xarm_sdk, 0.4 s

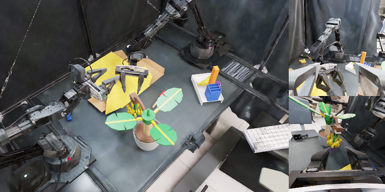R -9 98 158, -70 67 -23, 63 74 25, 49. L 12 176 305, 4 -100 1, -99 -3 10, 63. Camera -510 512 918, 45 -44 -78, -71 -71 0
right.set_servo_cartesian([-9.2, 97.6, 158.1, 133.0, -70.2, -174.9])
right.set_gripper_position(670)
left.set_servo_cartesian([12.3, 176.3, 304.6, 82.3, -84.5, 9.7])
left.set_gripper_position(850)

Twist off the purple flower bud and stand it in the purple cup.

right.set_servo_cartesian([2.0, 112.7, 119.8, 156.3, -75.0, -187.6])
right.set_gripper_position(672)
left.set_servo_cartesian([12.3, 176.3, 304.7, 81.5, -84.4, 10.5])
